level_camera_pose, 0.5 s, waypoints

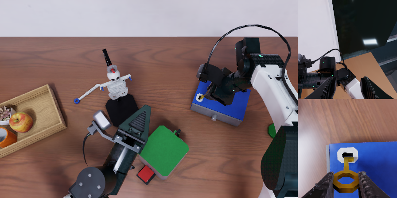R 193 694 364, -41 90 18, 41 0 91, 27. L -13 488 214, 46 -28 84, 3 -94 -33, 22. Camera 803, -1 90 44, 100 1 0
R548673341459590518541500591027 L497622303546472584503406467022

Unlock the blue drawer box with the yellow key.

R547669341460589522540495592000
